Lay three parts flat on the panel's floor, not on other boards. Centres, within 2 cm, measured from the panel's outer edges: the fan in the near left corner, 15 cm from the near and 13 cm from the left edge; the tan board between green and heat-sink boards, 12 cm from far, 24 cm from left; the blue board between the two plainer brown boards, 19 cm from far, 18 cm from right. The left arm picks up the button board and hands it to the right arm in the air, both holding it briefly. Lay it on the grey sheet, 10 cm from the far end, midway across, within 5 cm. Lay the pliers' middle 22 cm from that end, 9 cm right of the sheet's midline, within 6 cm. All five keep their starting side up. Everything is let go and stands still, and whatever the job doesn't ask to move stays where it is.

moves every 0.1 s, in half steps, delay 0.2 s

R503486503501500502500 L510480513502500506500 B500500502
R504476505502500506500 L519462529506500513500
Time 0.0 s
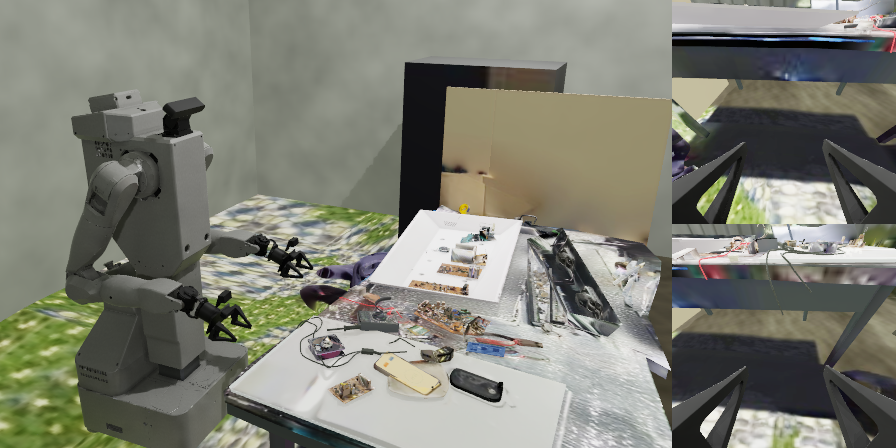C520 R427738658586536464461501408089e283726725 L475737769585537463460500408089e327726828 E500538

R509458505503500507500 L530438539506500515500
R513450505503500507500 L535426542506500515500
R516442506503500507494e526514474 L537418545509502520500
R517438508504500509494e533516471 L540410553509502522500
R517432508502500510494 L540406563509502522500
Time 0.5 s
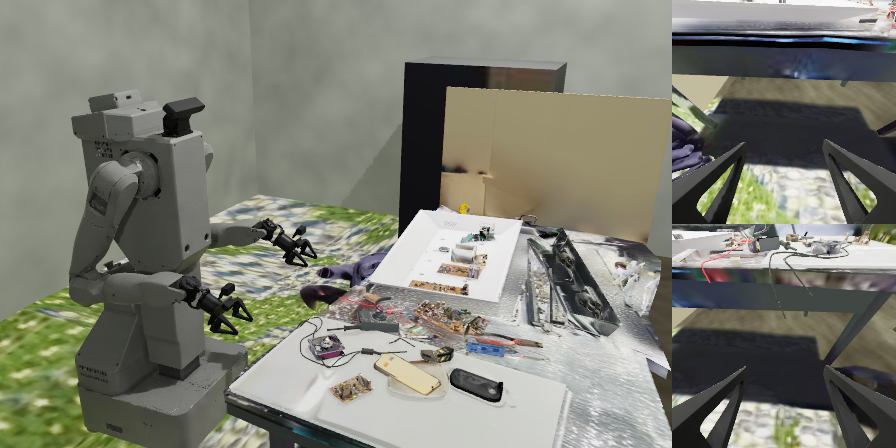C520 R429731659583543466461502408088e287728723 L479728778579550466461500408089e336728831 E500538

R517430504502502510500 L531414582515502530500e725342848
R517438508503500507500 L521422606520502542500e725304854
R516446506503500507500 L520416624525502548500e730262860
R511456506501500508500e474478246 L515412633526504552500e728230855
R502474499500498511495e466472258 L511420622528504549495e714228828
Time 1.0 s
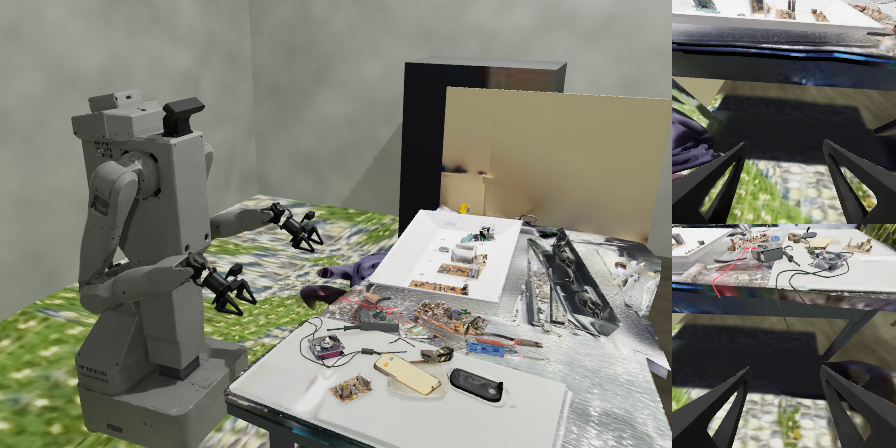C520 R433716661580551467461502408081e297732715 L485717784577554466461497408089e352726849 E500538

R503468501500498515495e488466259 L503424634530504555495e693218809
R506456504503498516500e513458262 L494424644531504558500e677192796
R503460503500498515500e516460298 L492430628532504554500e665198769
R505454502500498515500e532458315 L486430634533506556500e646194749
R505450502500498515500e545456331 L477432640532506560500e626186729
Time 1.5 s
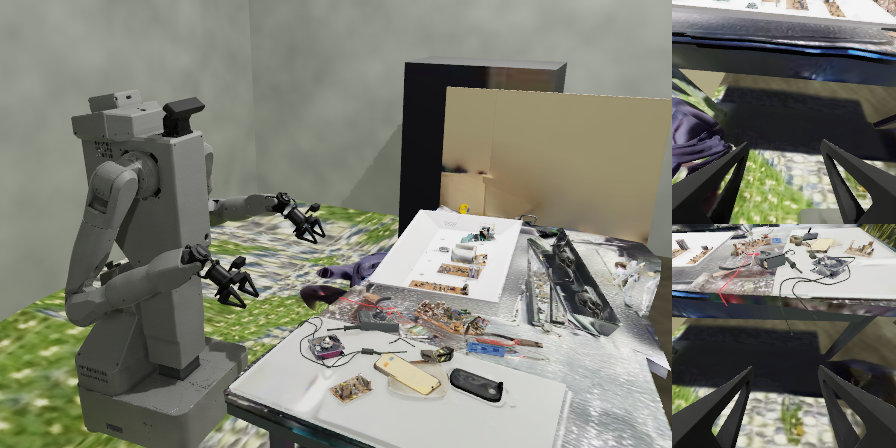C520 R435711662578554468461503408076e296730689 L487713796572562469463496407085e363712872 E500538

R510442502500498515500e548448377 L474434648532506560500e605172705
R511438500499500513500e538440425 L468438649533508562500e587156683
R510448498 L470448624528508555500e573188645
R505460502501502506500 L468460623526508556495e562192624
R507466510504500509500 L467478621524504551495e544228599
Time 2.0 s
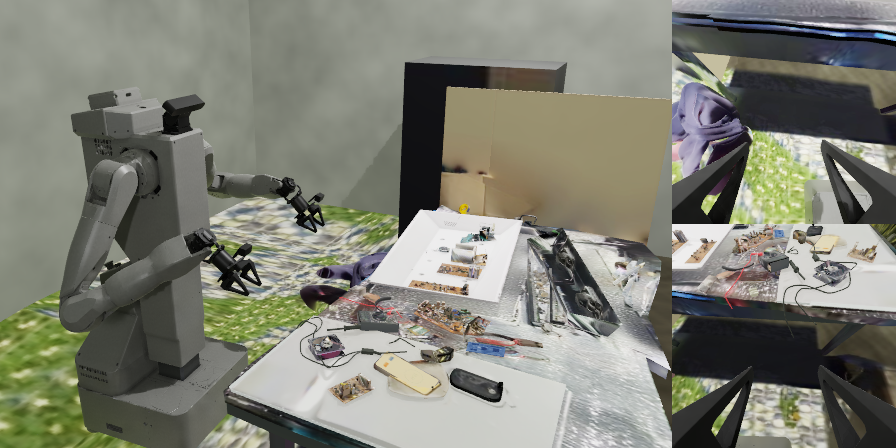C520 R437701662574560470462500408076e303721664 L486707813562574475464498407085e369688893 E500538

R504472505503502507500 L469492600520508548500e540264574
R504466505503502507500 L471508601517500540500e519306555
R502476504502502506500 L474516583513502536500e521336539
R499484503 L477520564512506532500e522364526
R499490503 L480518545508506525500e520392516
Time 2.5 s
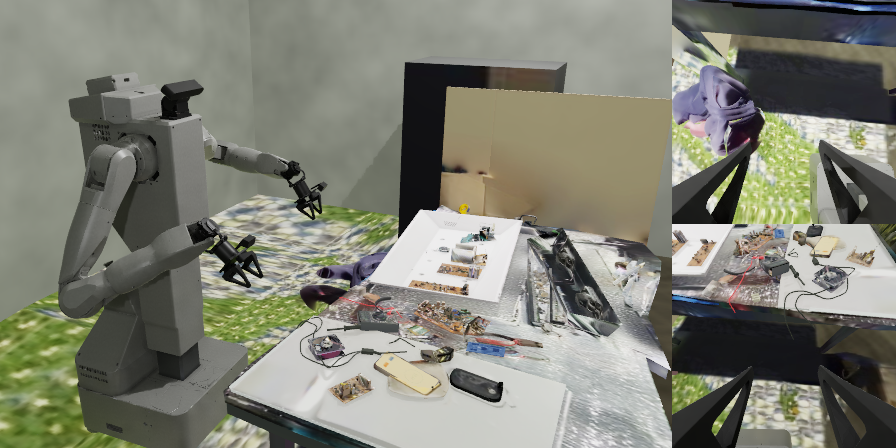C520 R438695663571564471462500408076e304709665 L483700828548586482464501407080e371655905 E500538

R498478501502502506493 L485504548508500514500
R498480501502500506493e491424480 L488484529505502511500
R504468505502500506500e502426480 L488490544502496510500
R500478500501500506500 L491486534502500510500
R501478493 L492482523503502512500
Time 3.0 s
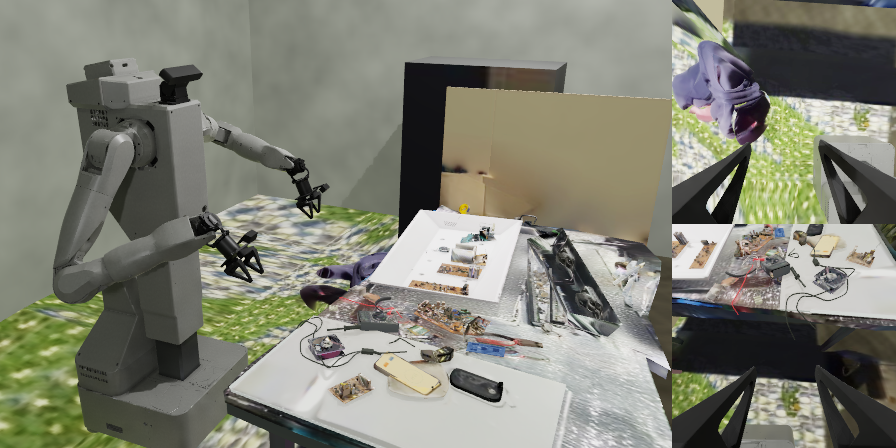C520 R439692664569566472462501408069e302696664 L480703838536592486462501408080e373635908 E500538

R502474504502500504500 L490484533503500512500
R497480503 L492480527505504511500
R499482503 L493482525504502509500
R502476504502502506500e503442492 L491486534502498510500
R498482501502502506500e499438492 L492484532504500509500
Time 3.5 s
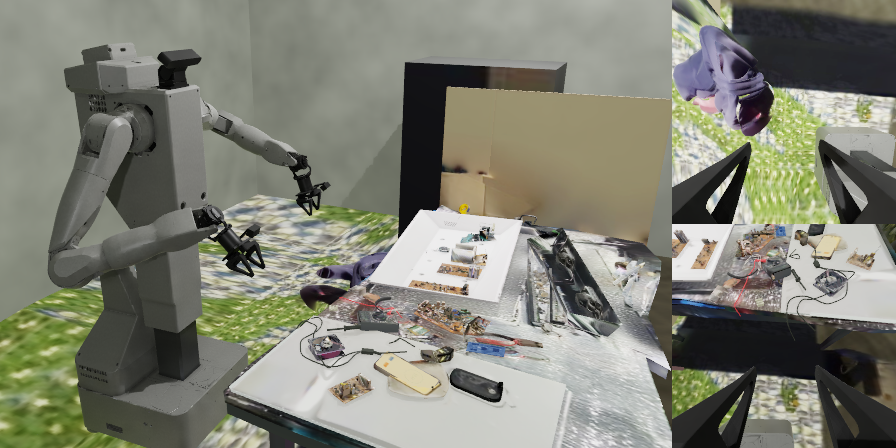C520 R441687664568568472462500408069e302682661 L479702846529595489462501408080e374623908 E500538

R505468502502500504500 L491486550507500510500
R502472499 L489482531503502512500
R503466503501502506500 L493482544505500511500
R502478504 L494480533505500511500
R503480503e502456495 L492484523504500509500
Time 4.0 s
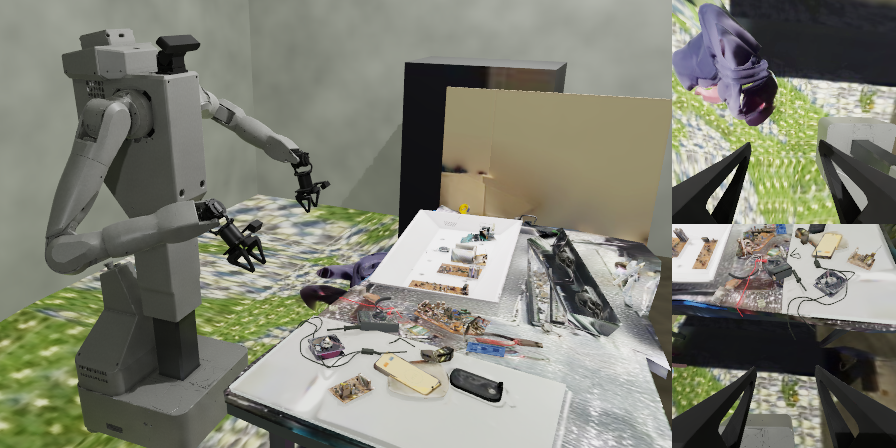C520 R441684664565571473461500408069e302670660 L477702854521597492461501408080e376611908 E500538

R505474507503500503500e507454495 L492486532502500510494
R501480502 L492486527502500510494
R504472498502500504500 L491486545507498512500
R503470503 L490484543505500513500
R504474505502500504500 L493484535504500509500
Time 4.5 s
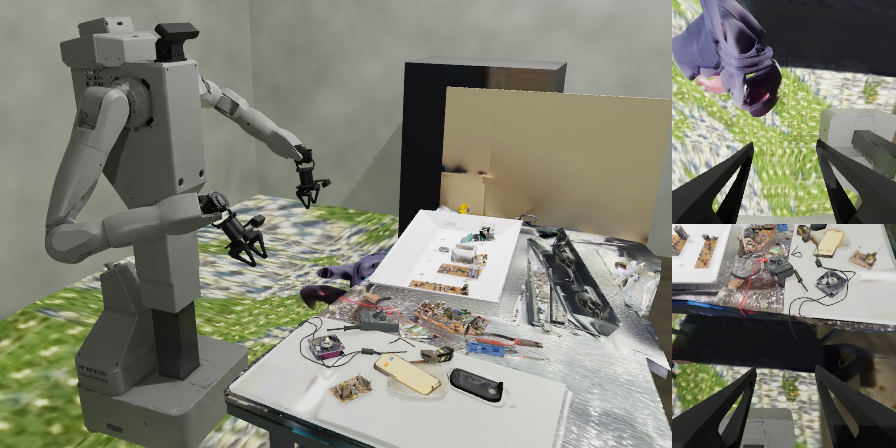C520 R442680665563573474461500408069e304661660 L475701862514599495461501408073e380600908 E500538

R504476505 L497482534503500507500
R503482507502502504500 L491488525502500510500
R501486506 L492492527504500509500
R503484507e508474492 L497488523503500507500
R502488506501500502500e506476484 L496490515
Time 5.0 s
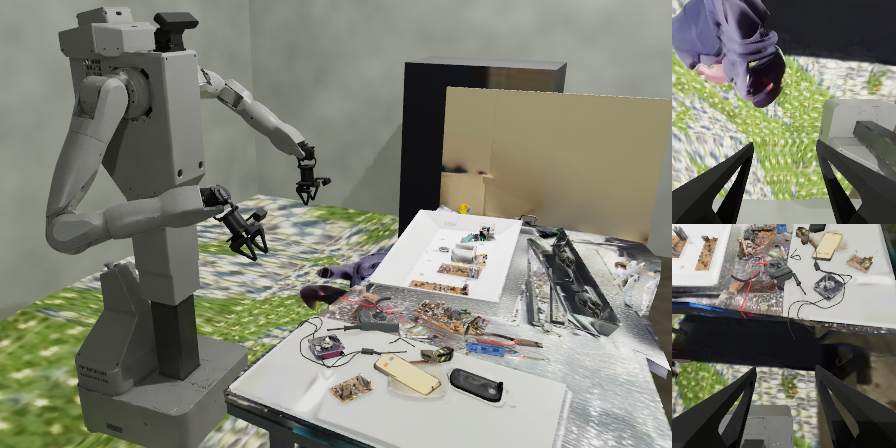C520 R443675665561575474461500408069e305655660 L473699870506600498461501408073e384590908 E500538

R500490500 L495494513
R499490494499502503500 L492496512502500504500
R500494500 L493496514502500506500
R500492500 L492496517503500507500
R501492502e502484490 L498492510
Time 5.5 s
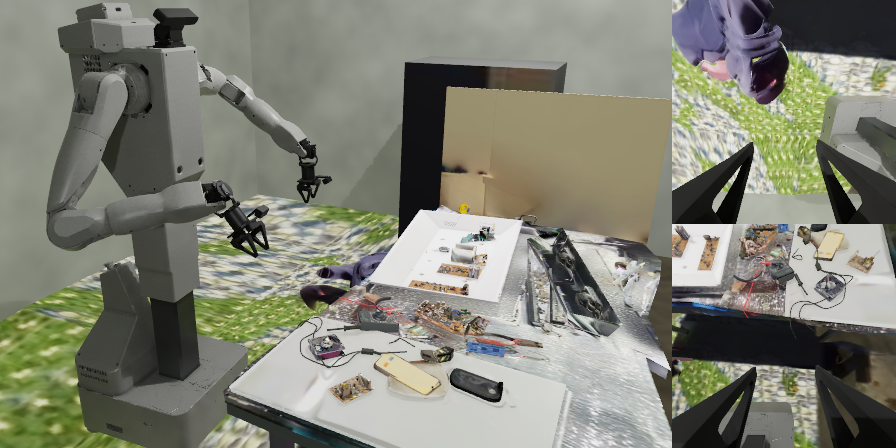C520 R444673666560576475461499408069e307651658 L473698874504600500461501408073e386586908 E500538

R500494504e502488490 L499492503
L496496500
L496496500
L497496499
L497498499
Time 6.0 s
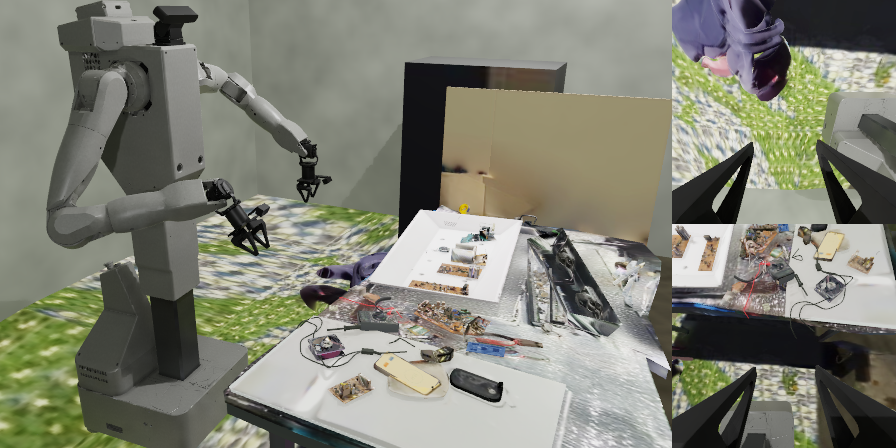C520 R444671666559576475461500408069e308649657 L473698876502600501460502408073e388583908 E500538

L496498502
L496498502
hold
hold
hold
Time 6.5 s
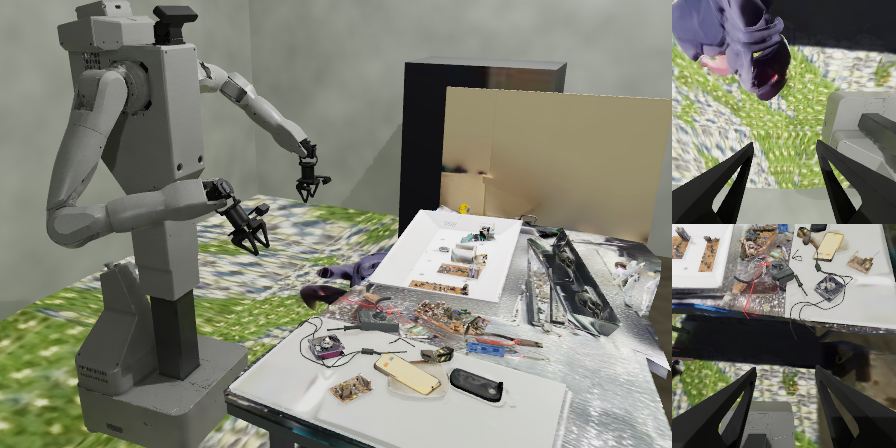C520 R444671666559576475461500408069e308649657 L472698876501600501460502408073e388583908 E500538

B505500499
B510499498
B515499497
B518499497
B520498497
B520498497
B520498497
B520498497
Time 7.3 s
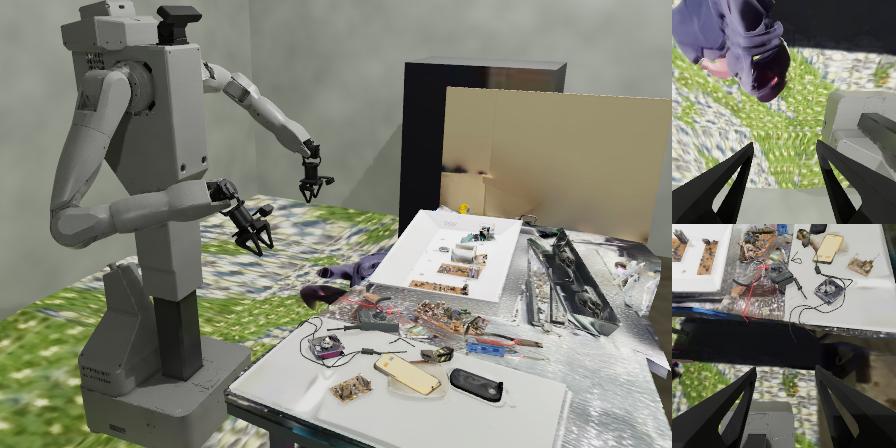C520 R448671664559576474461500408069e311649656 L477698874501600501460502408073e392583906 E500538

B520498496
B520498496
B520498496
B520498497
B520498497
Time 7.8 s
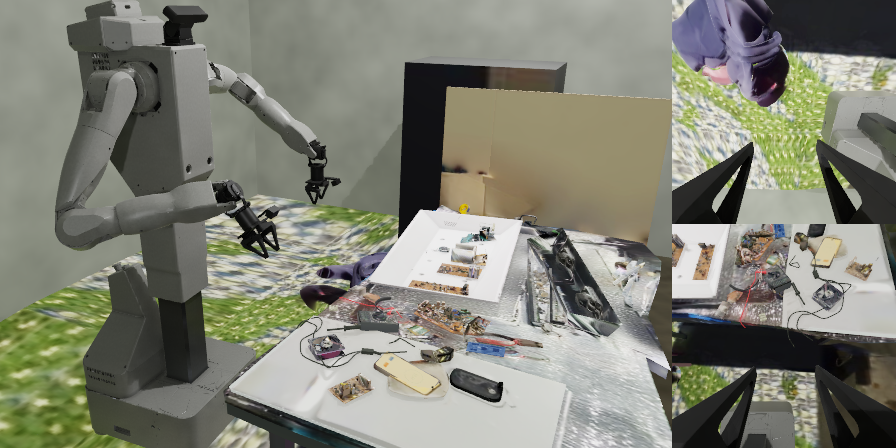C520 R452671660559576474460500408069e316649653 L483698869501600501459501409073e399583903 E500538

B520497497
B520497496
B520497496
B520498496
B520498497
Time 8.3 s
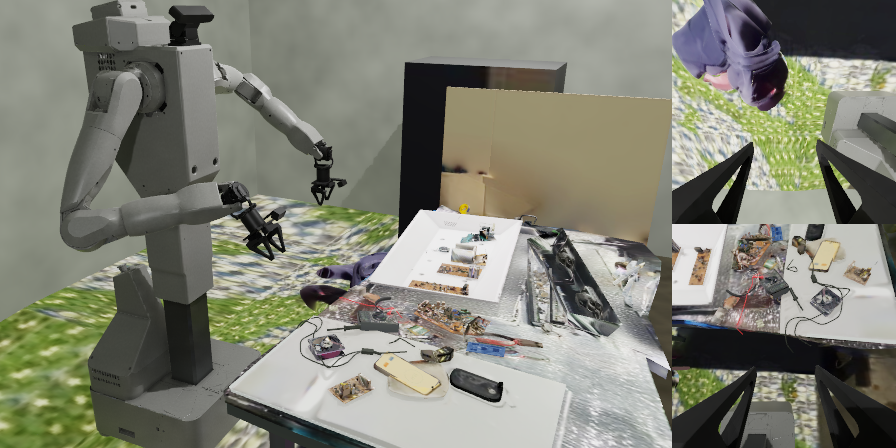C520 R457671656559576473459500409069e321649650 L490698865501600501458501409073e406583899 E500538

B520498497
B520498497
B520498496
B520498496
B520498496
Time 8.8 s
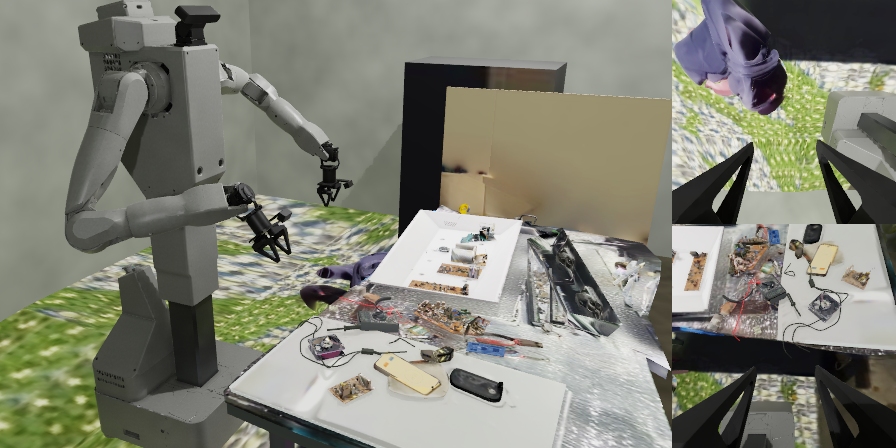C520 R462671652559576473458500409069e325649648 L496698861501600501458501409073e413583896 E500538

B520498496
B520498497
B520498497
B520498497
B520498497
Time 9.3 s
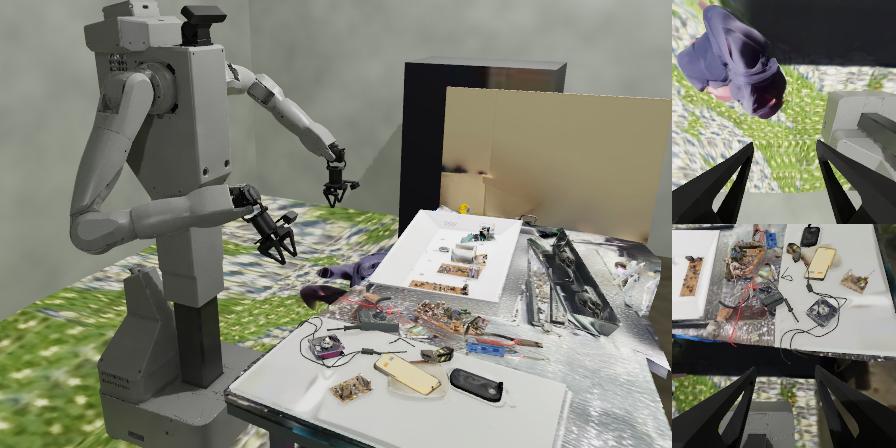C520 R466671648558576472457500410069e330649645 L503698857501600501457501410073e420583892 E500538

B520498497
B520497496
B520497496
B520497496
B520498497
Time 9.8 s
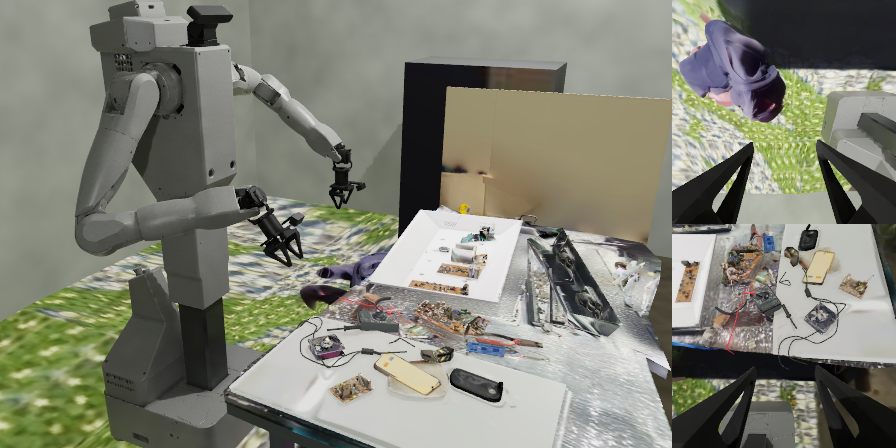C520 R470671645558576472457500410069e334649643 L509698853501600501456501410073e426583889 E500538

B520498497
B520498496
B520498497
B520498497
B520498496
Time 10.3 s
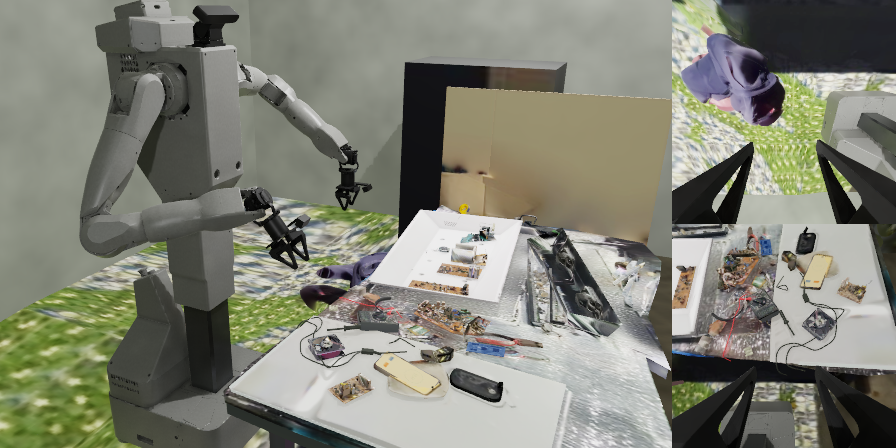C520 R475671640558576471456500410069e339649639 L516698848501600501455501411073e433583885 E500538

B520498496
B520498496
B520498496
B520498497
B520498497
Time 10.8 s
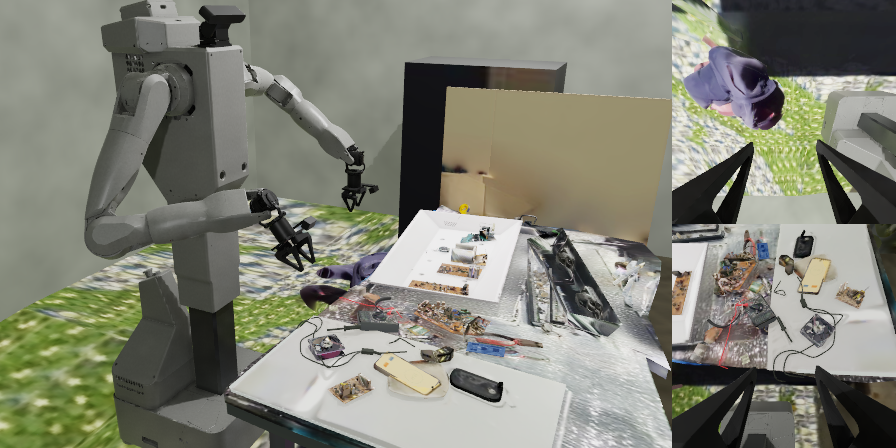C520 R480671636558576471455500411069e343649637 L522698843501600501454501411073e440583881 E500538

B520498497
B520498497
B520498496
B520498496
B520498496
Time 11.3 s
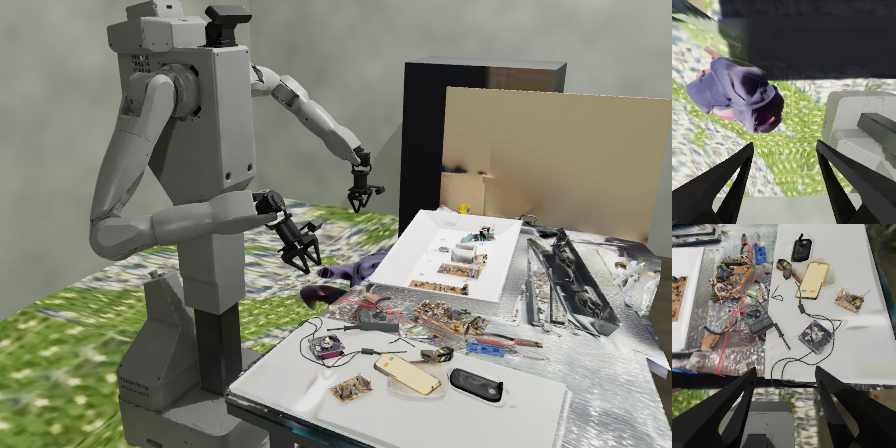C520 R484671632557576470454500411069e347649634 L528698839501600501453501412073e446583877 E500538

B520498496
B520498497
B520497497
B520497497
B520497497
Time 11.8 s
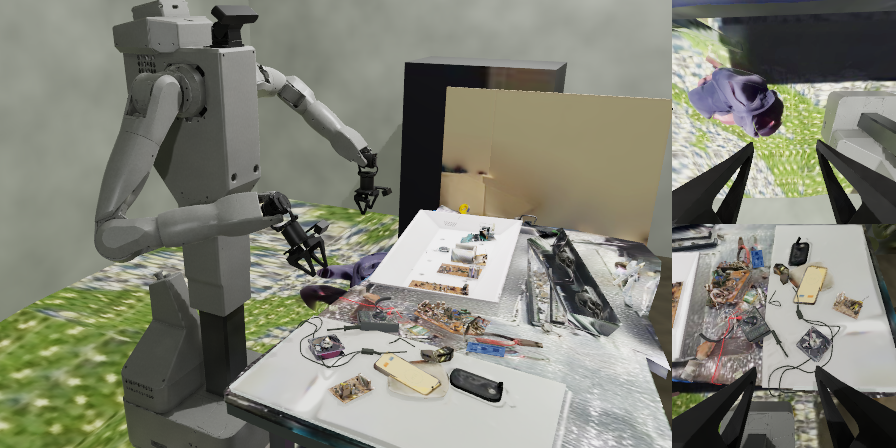C520 R489671628557576470453500412069e352649631 L535698834501600501453501412073e453583874 E500538

B520498496
B520498496
B520498496
B520498497
B520498497
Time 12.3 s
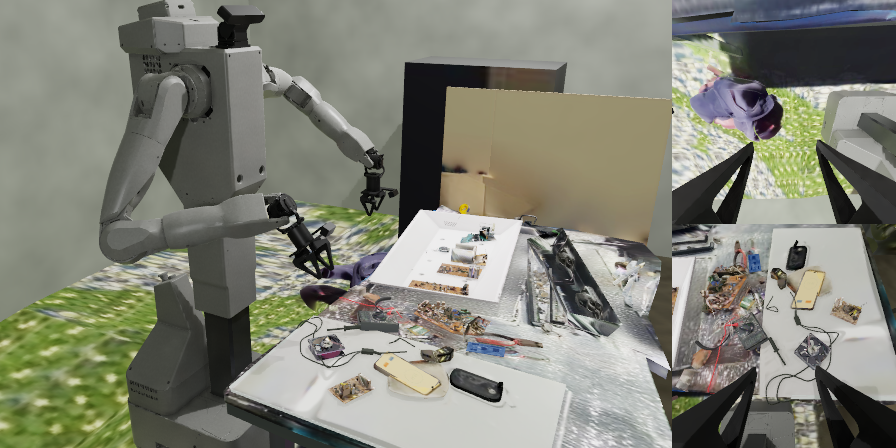C520 R493671624557576469452500412069e356649628 L541698830501600501452501412073e460583870 E500538

B520498497
B520498496
B520498496
B520498497
B520498497
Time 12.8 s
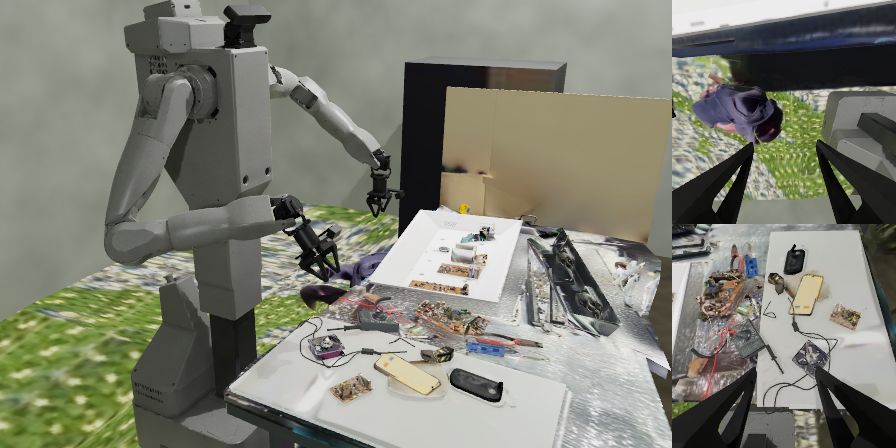C520 R497671620557576469452500412069e360649625 L546698825501600501451501413073e466583866 E500538

B520498497
B520498496
B520498496
B520498496
B520498497
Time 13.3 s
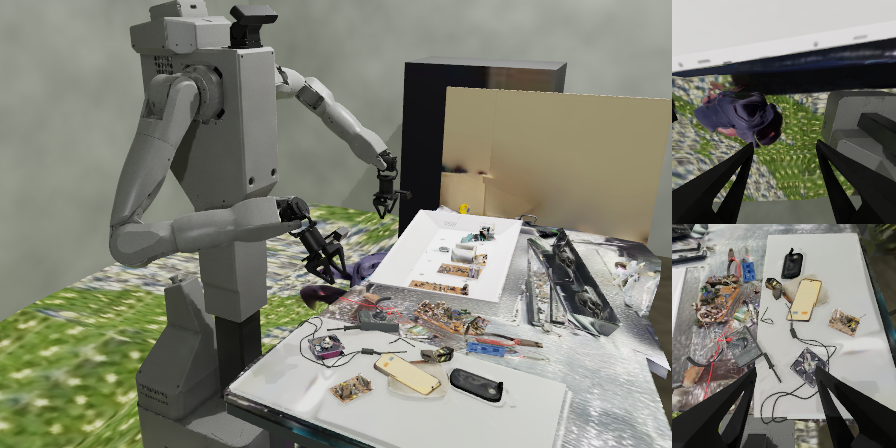C520 R501671615556576468451500413069e365649622 L553698820501600501450501413073e473583862 E500538

B520498497
B520498497
B520498496
B520498496
B520498496
